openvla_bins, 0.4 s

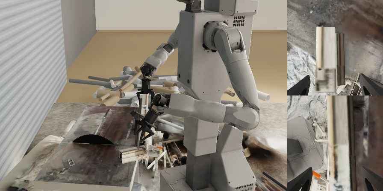R 12 50 2131, -3 99 -11, -100 -3 6, 69. L -25 207 1696, -53 84 8, -40 -34 85, 70. Camera 892, 0 -94 -34

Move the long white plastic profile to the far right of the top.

129 128 127 131 124 126 200 127 129 124 129 128 125 200
